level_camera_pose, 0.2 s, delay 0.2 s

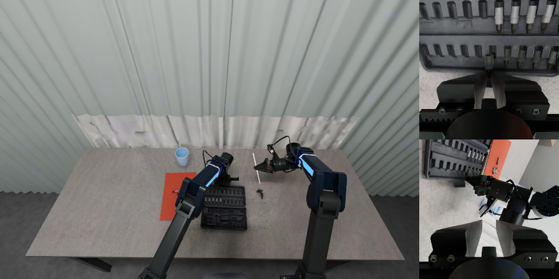R 228 791 523, -86 49 15, -51 -80 -32, 21. L 76 966 530, 13 99 11, -99 12 9, 6. Camera 1016, 0 74 67, 100 0 0
R557698381414549515449420468021 L519742382513599511401512509006

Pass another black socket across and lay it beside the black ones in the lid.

R556698380413546514452418468022 L518746383511599511401510507000
